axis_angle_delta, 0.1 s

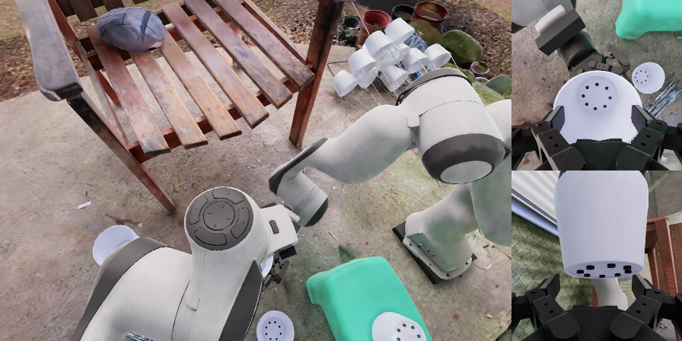R 117 129 278, -40 77 49, 88 47 -2, 85. L 132 113 368, 4 -10 -99, -99 11 -5, 79. Camera 18 156 969, 42 -22 -88, -45 -89 0

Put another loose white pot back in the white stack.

right position: 0.0 0.0 0.0; rotation: 0.85 0.46 -0.25 0.1; gripper: 8.5
left position: 1.4 2.9 3.2; rotation: 0.69 -0.55 -0.48 0.3; gripper: 7.9
